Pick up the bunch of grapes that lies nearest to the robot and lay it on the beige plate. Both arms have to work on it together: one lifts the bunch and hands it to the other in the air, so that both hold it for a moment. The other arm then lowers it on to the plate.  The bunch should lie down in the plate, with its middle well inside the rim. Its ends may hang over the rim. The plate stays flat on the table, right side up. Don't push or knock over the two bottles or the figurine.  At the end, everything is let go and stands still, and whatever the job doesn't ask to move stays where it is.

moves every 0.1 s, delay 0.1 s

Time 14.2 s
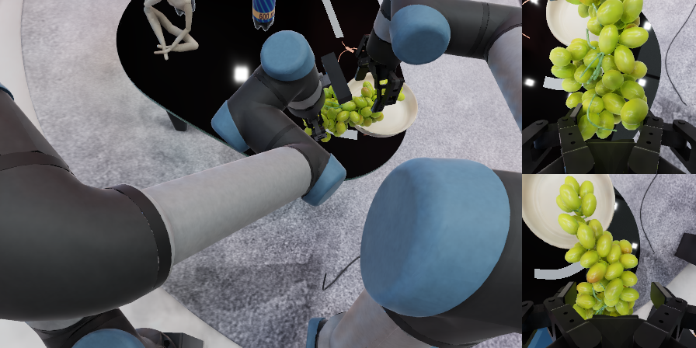C565 R557676376495599488525489404085 L531687368529593522531513406055

R500520496
R500520496
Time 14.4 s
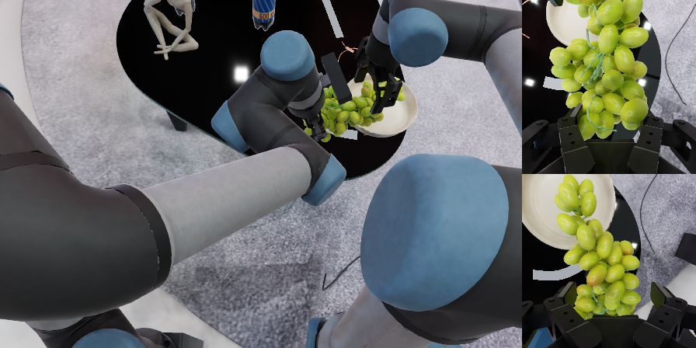C565 R557678376495599487525489404085 L531687368529593522531513406055

R500519495
R500518495
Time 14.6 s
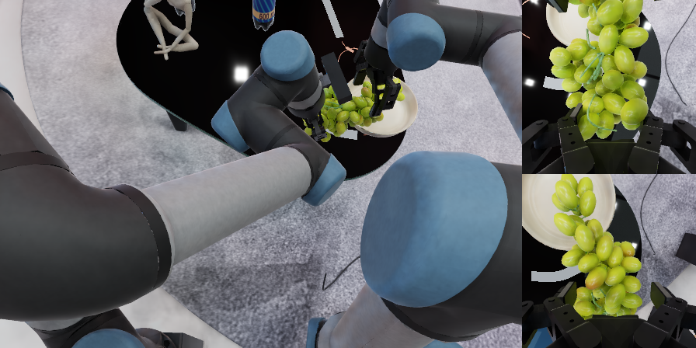C565 R557680376495599487525489404085 L531687368529593522531513406055

R500516495
R499515496
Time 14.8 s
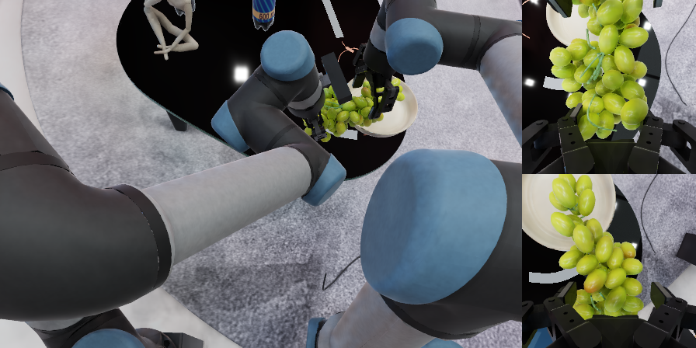C565 R557682375495599487525489404085 L531687368529593522531513406055

R499514496
R499513496
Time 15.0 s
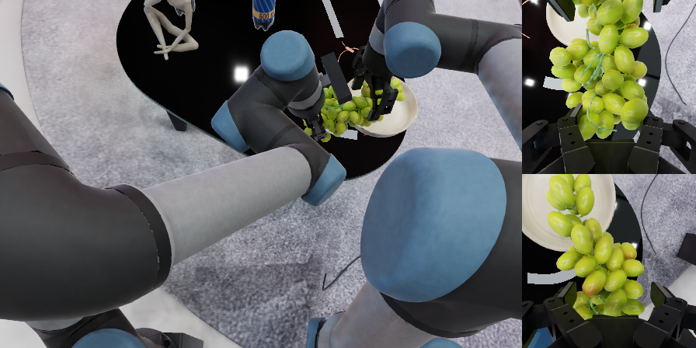C565 R557683375495599487525489404085 L531687368529593522531513406055

R500512496
R500511496
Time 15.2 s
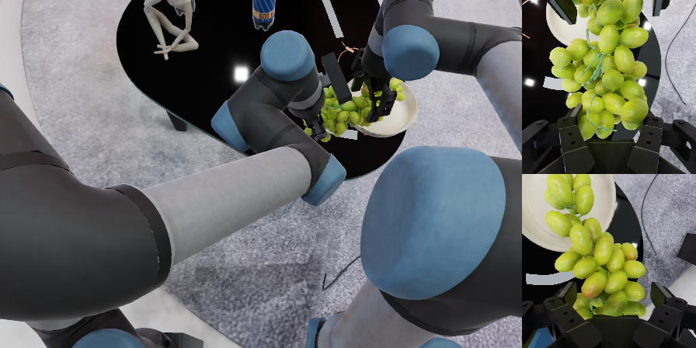C565 R557685375495599487525489404085 L531687368529593522531513406055

R500510496
R500509496
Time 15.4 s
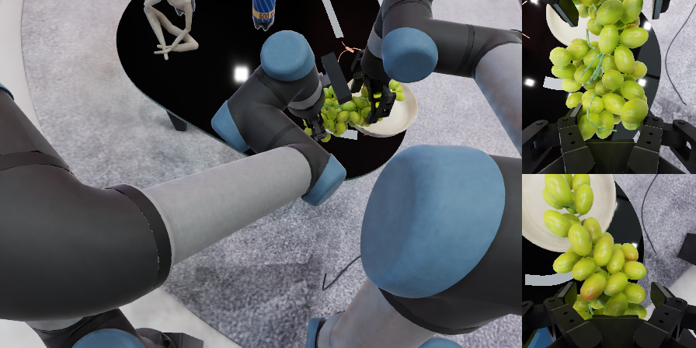C565 R557686375495599487525489404085 L531687368529593522531513406055

R500509496
R500508496
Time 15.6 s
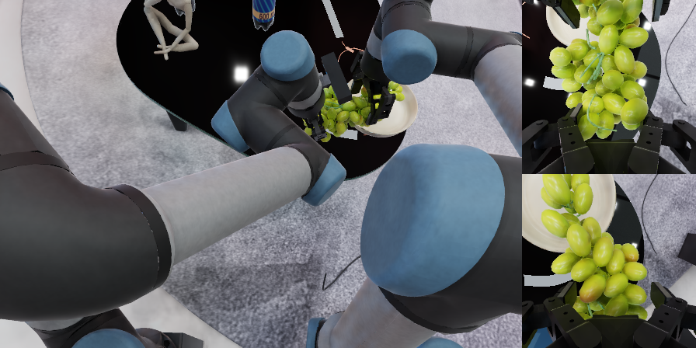C565 R557686375495599487525489404085 L531687368529593522531513406055

R500508497
R500508497
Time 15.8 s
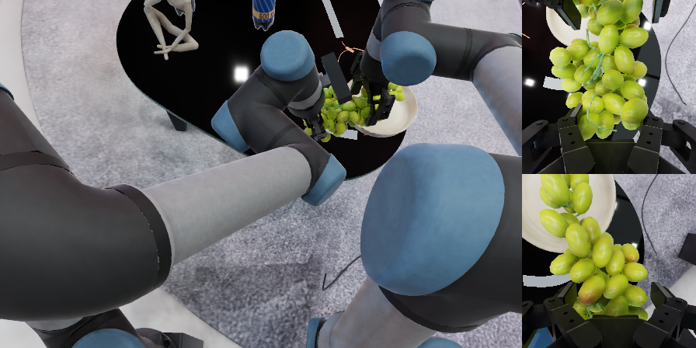C565 R557687375495599487525489404085 L531687368529593522531513406055

R500507497
R500507497
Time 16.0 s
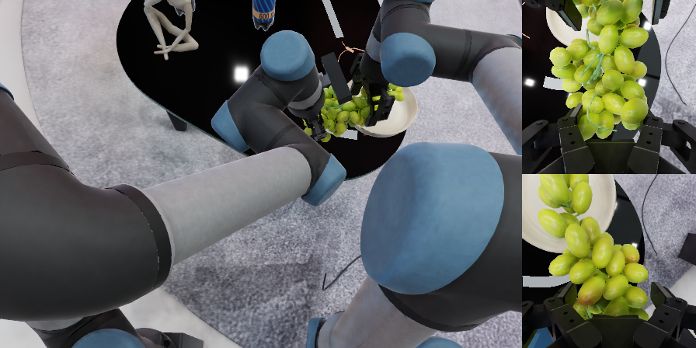C565 R557688375495599487525489404085 L531687368529593522531513406055

R500507496
R500507496
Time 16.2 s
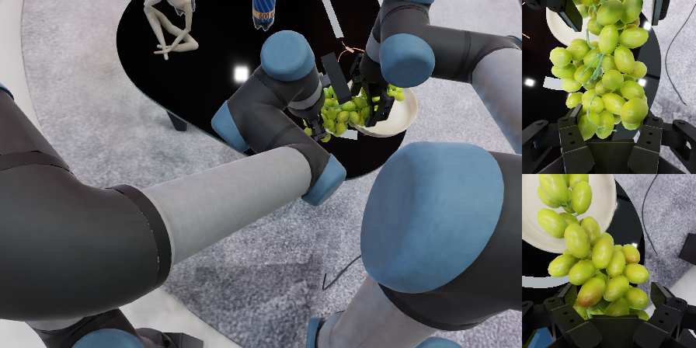C565 R557688375495599487525489404085 L531687368529593522531513406055

R499507496
R499507497
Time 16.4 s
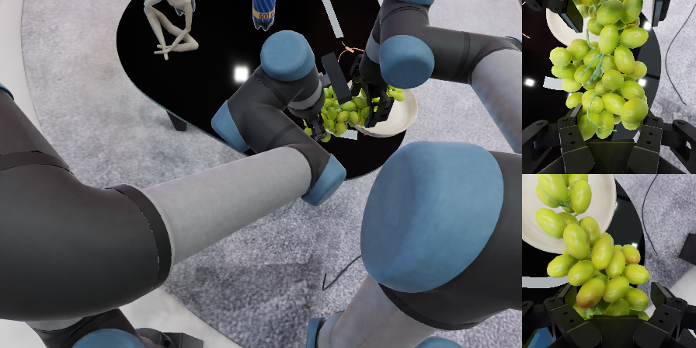C565 R557689374495599487525489404085 L531687368529593522531513406055

R500507497
R500506497498500500460
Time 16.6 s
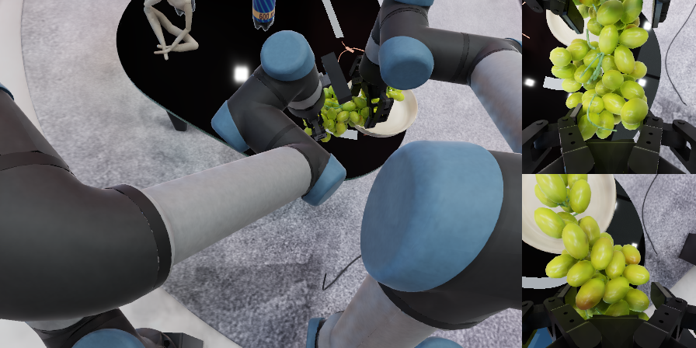C565 R557689374495599487525489404085 L531687368529593522531513406055

R500505497498500500460
R500504497498500500460
